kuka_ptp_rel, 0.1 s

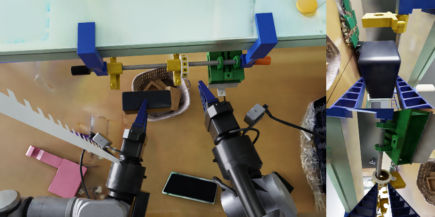R joints -15 -28 20 -145 0 61 27, 456 -96 338, 95 25 -20, -18 -10 -98, 21. L joints -36 44 -74 -131 -55 78 -88, 419 51 284, 98 -18 1, -1 0 100, 53. Camera 253 2 924, 24 0 -97, 0 -100 0

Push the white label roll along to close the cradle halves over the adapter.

R: PTP_REL {A1 0.56, A2 2.04, A3 0.63, A4 0.39, A5 2.72, A6 -0.62, A7 0.86}
R: GRIP(21.2)
L: GRIP(11.8)
